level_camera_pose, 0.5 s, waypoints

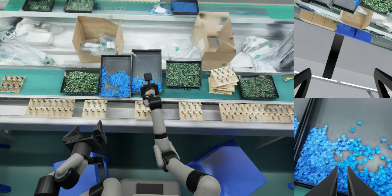R 15 1009 615, -19 60 78, 97 1 23, 13. L -203 683 240, -1 37 93, -95 30 -13, 89. Camera 1064, 1 88 47, 100 -2 0
R504752404481560578597501523013 L449671310499537593405530487089

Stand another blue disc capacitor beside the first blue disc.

R505754404482560578597500522013 L449671310499537593405530487090
